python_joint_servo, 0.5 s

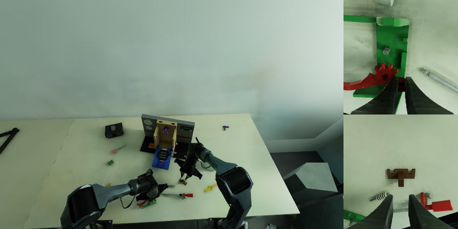R joints 23 106 -62 20 64 49, 240 -133 71, -27 21 -94, -60 -80 -1, 18. L joints -59 104 -54 -2 45 -78, 154 40 39, 0 -1 -100, 35 -94 1, 11. Camera -54 -41 936, 66 -3 -75, -3 -100 1
right.servo_j([0.407, 1.848, -1.085, 0.346, 1.115, 0.850])
right.gripper.move(0.018)
left.servo_j([-1.022, 1.824, -0.948, -0.037, 0.788, -1.367])
left.gripper.move(0.011)

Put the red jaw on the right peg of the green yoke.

right.gripper.move(0.019)
left.servo_j([-1.024, 1.860, -0.933, -0.040, 0.742, -1.364])
left.gripper.move(0.000)
